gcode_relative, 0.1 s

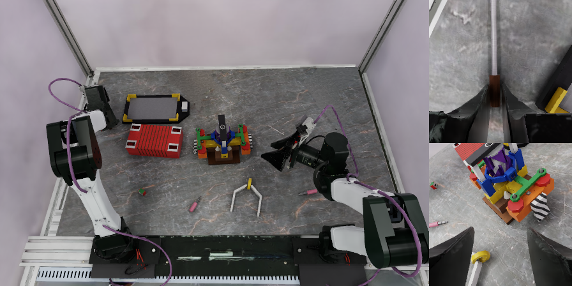R 279 -139 140, 53 84 -12, 77 -53 -34, 59. L 467 446 20, 59 34 -73, 50 -87 -1, 11. Camera -172 6 956, 50 3 -86, 1 -100 -3

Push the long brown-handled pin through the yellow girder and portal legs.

T1 G91 G1 X0.0 Y0.0 Z0.0 A0.0 B0.0 C0.0 S59.5
T2 G91 G1 X-3.8 Y-4.7 Z14.7 A-0.3 B0.7 C0.2 S0.0
